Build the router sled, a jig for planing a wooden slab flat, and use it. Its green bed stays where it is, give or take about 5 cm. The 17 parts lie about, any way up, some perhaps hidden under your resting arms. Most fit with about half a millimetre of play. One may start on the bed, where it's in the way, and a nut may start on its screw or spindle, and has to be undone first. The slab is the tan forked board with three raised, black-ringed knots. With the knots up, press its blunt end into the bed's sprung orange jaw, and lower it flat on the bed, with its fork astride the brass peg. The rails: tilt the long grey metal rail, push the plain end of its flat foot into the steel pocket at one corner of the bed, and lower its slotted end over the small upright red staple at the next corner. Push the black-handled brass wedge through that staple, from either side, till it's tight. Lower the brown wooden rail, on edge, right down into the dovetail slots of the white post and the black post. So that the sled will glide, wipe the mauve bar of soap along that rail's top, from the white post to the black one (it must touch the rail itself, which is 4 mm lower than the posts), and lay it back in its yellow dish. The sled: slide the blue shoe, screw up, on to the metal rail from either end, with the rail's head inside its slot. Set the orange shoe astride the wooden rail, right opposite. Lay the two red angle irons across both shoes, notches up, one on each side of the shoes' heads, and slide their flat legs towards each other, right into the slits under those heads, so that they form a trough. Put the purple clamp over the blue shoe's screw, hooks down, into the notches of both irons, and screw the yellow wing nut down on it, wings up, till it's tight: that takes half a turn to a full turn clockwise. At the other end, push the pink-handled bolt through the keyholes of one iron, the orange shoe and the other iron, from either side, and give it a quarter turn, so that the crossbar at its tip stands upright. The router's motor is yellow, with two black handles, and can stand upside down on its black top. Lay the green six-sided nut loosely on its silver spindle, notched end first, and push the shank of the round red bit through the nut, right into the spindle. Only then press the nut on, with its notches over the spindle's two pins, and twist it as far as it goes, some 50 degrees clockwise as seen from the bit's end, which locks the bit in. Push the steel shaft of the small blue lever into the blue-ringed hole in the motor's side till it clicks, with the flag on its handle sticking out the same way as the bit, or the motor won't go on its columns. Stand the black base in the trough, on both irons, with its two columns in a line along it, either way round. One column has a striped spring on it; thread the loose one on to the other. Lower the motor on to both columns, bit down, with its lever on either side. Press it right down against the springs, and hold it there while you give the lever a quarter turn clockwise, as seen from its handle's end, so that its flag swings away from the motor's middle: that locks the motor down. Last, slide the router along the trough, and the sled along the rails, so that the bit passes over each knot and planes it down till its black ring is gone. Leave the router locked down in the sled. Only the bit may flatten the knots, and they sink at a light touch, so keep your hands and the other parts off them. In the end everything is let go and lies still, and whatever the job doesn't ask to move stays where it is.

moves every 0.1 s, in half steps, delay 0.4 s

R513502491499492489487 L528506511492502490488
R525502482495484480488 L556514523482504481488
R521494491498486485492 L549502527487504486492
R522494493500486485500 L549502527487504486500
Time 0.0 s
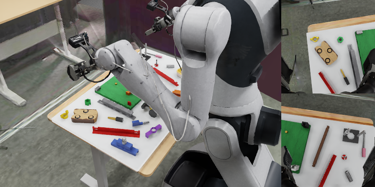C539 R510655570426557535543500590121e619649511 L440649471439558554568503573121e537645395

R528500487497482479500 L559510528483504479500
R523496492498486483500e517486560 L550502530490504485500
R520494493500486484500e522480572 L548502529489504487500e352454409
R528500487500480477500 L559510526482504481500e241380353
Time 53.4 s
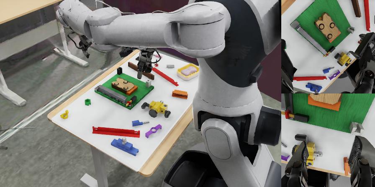C539 R501692515482598496543511590070e584631549 L451658525531586540586457527108e475588435

R481518470497506497500
R484520473497508497500
R487520472495508495500
R488516476497506495500
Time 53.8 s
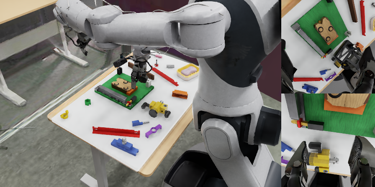C539 R496700505487599494551512585070e575633540 L449656526530586542584456530108e475587437

R488512482
R491508485498504499500
R493508486
R493508486497502497500
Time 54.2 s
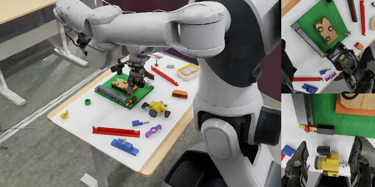C539 R493703500490599493555512582070e572634534 L449656526530586542584456530108e475587437

R493508486497502497500
R490506489
R494502492498502499500
R497500495
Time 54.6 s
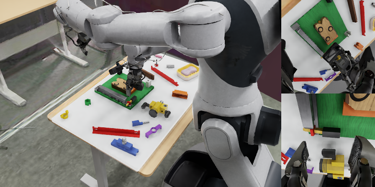C539 R491705498490599492557512581070e570634531 L449656526530586542584455530108e475587437

hold
hold
hold
hold
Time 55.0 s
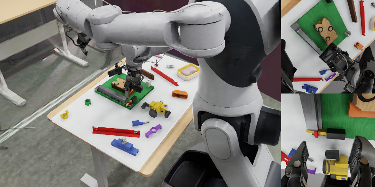C539 R490706496491599491558512580070e568634529 L449656526530586542584455530108e475587437

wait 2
R501510498
R501518496
R502520494
R499518496
R501510498
R502510499
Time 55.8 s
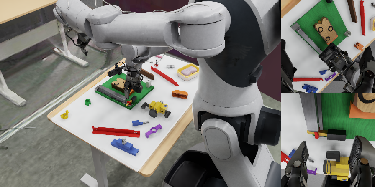C539 R490707496491599491559513580070e568634528 L449655526530586542584455530108e475587437

R501512498
R501516498
R501512498e503508480
R501506498501500498460e502506484
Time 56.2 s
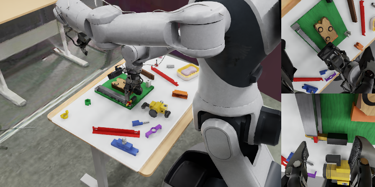C539 R490710496491599491559513580070e568635526 L449655526530586542584455530108e475587437

R502502494499502498460
R501500498500500500460
R501500498500500500460
R501500498500500500460
